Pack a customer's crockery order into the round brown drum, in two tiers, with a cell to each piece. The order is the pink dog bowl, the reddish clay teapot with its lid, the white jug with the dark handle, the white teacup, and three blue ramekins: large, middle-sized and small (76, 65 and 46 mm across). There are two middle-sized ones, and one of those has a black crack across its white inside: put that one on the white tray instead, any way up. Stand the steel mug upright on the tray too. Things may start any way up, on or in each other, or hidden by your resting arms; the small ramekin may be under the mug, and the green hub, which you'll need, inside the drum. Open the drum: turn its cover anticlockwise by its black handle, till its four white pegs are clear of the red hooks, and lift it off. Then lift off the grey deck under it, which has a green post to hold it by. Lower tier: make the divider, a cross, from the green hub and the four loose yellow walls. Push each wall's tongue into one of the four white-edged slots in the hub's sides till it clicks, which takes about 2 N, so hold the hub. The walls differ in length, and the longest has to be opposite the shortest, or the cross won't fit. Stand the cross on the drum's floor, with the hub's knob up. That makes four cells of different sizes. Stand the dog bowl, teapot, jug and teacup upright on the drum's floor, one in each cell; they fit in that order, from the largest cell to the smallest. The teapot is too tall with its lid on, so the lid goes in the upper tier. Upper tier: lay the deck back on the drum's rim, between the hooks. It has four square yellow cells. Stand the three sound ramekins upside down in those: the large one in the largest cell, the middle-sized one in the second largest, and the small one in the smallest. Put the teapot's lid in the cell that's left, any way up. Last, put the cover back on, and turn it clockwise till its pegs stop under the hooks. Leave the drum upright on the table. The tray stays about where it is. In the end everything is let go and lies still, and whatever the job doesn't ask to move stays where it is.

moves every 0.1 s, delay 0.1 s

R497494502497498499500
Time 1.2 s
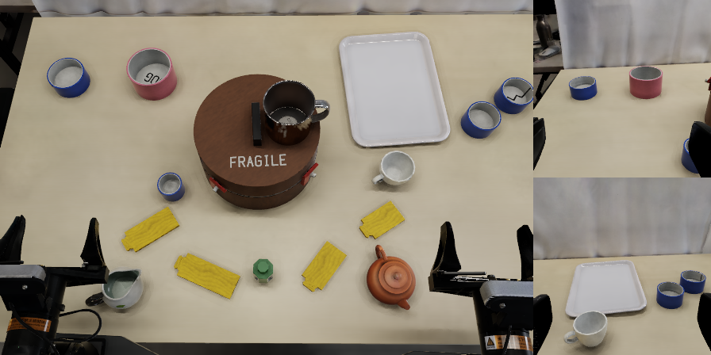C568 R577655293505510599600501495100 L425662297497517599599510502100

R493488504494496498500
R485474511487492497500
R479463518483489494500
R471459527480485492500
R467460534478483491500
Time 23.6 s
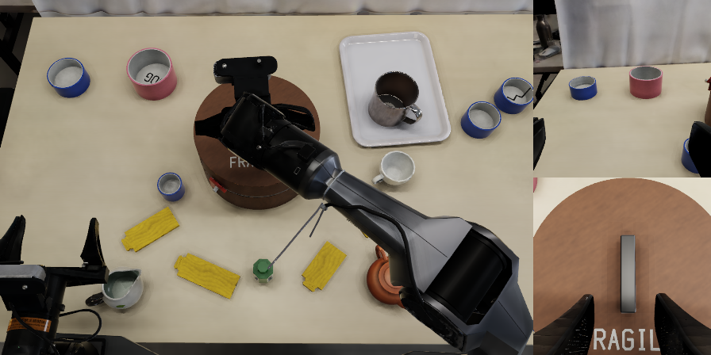C568 R497662337497587550600500506042 L425662297497517599599510502100

hold
hold
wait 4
R500505502
R500509505
R499517509500501499500
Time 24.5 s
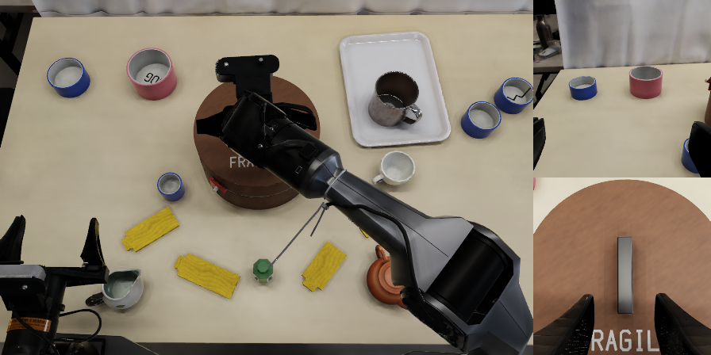C568 R498662338497587550600500505042 L425662297497517599599510502100

R497525512
R496532514
R496533515
R496530514
R496525513
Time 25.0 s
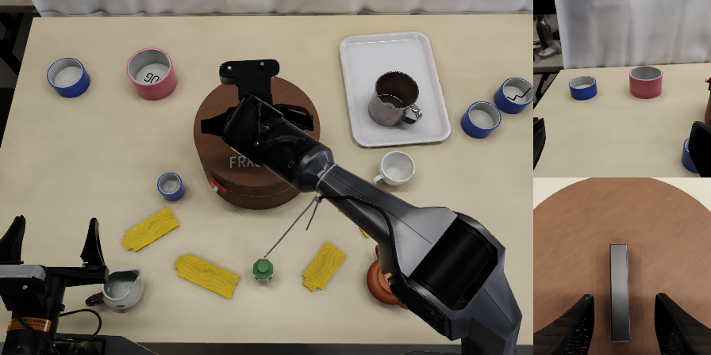C568 R498671342499587550600499504042 L425662297497517599599510502100

R496518510
R496513507
R497509504
R496506502
R497505501
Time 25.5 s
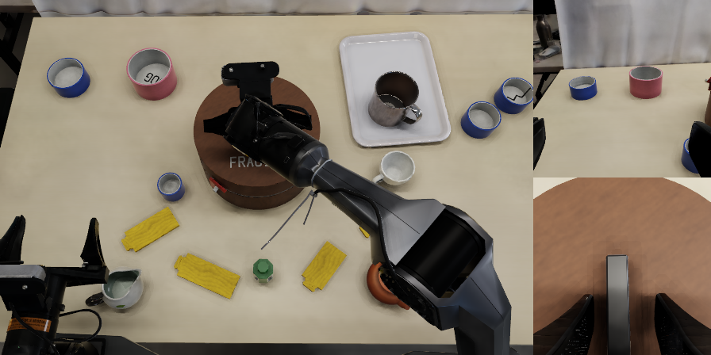C568 R498676345499587550600499504042 L425662297497517599599510502100

R497505501
R497505501
R497505501
R499503500
R499502500
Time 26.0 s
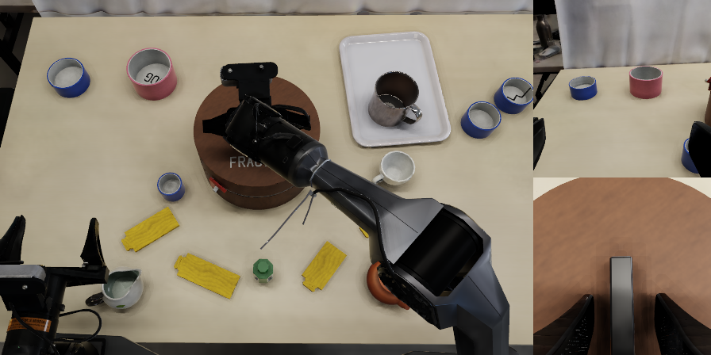C568 R497677345499587550600499504042 L425662297497517599599510502100

hold
R500500500500500500473
R500499500500500500473
R500499500500500500485
hold
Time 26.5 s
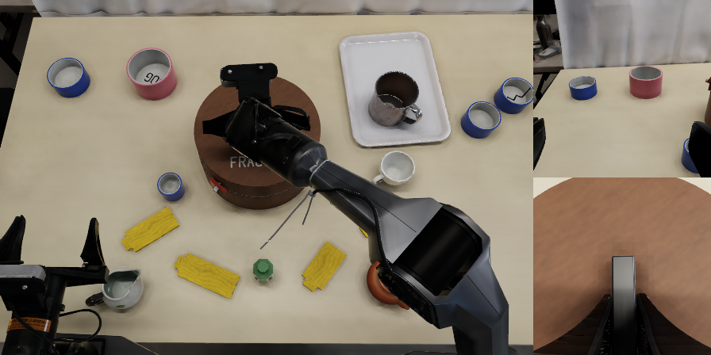C568 R497677345499587550600499504016 L425662297497517599599510502100

hold
hold
hold
R500500500500500500485
R500500500500500500485
R500500500500500500487
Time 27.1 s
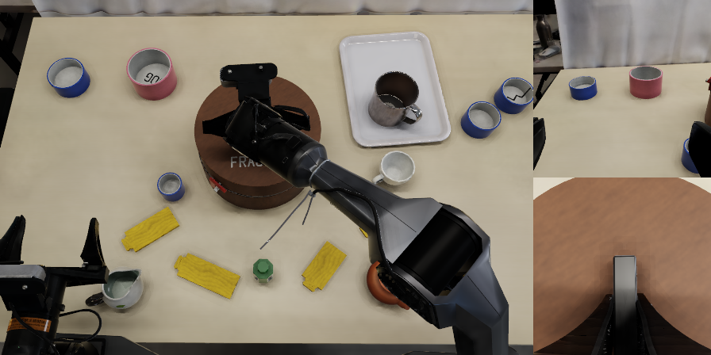C568 R497677345498587550600499504014 L425662297497517599599510502100

R500500500500500500487
R500499500500500500487
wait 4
R500500500500497500490
R500500500500494500490
R500500500500489500490
R500500500500485500490
R499500499500482499490
R499500499500481499490
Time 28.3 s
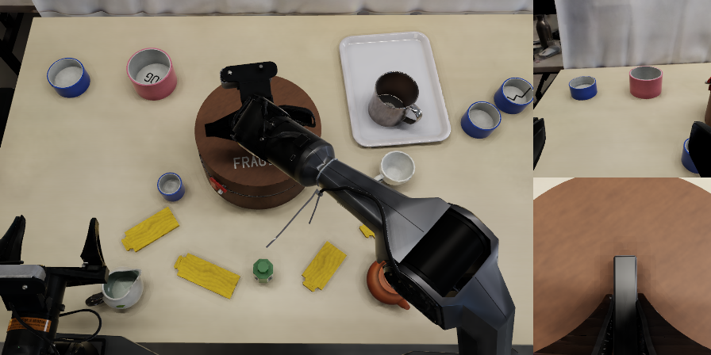C568 R497677345493587549599499515014 L425662297497517599599510502100

R499501499501481499490
R499501499501481500490
R499501498500483500490
R499501498500486500490
R499500498500491500490
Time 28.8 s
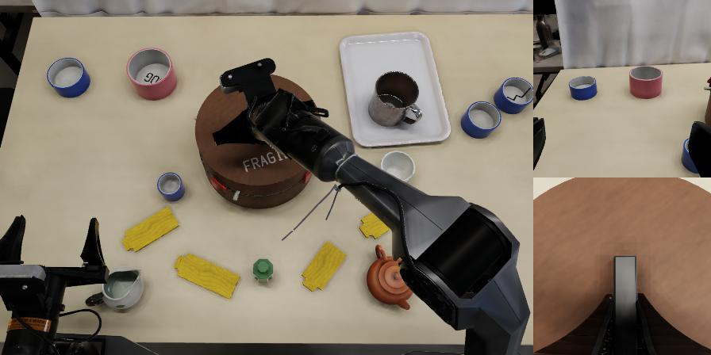C568 R497677346482587546593499537014 L425662297497517599599510502100

R499500498500494500490
R499500498500497500490
R499500498
R499501498
R499501498
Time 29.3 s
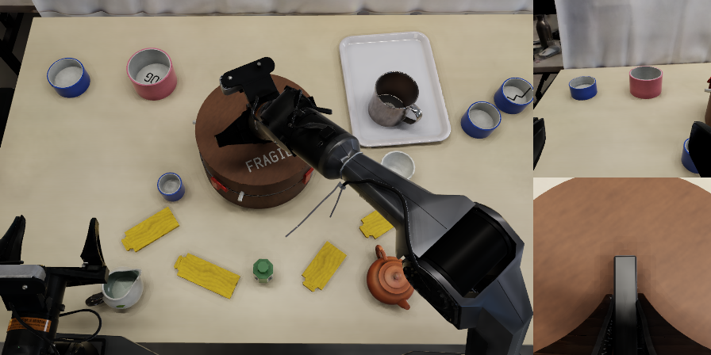C568 R497677346480587545591499541014 L425662297497517599599510502100

R499500498
hold
hold
hold
hold
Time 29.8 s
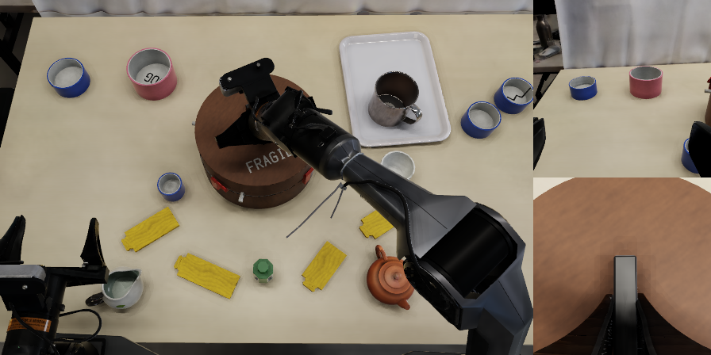C568 R497677345479587545590499543014 L425662297497517599599510502100

R500497499
R500494499
R501488499
R501481499
R501473500
R501467501
R505465500501502500490
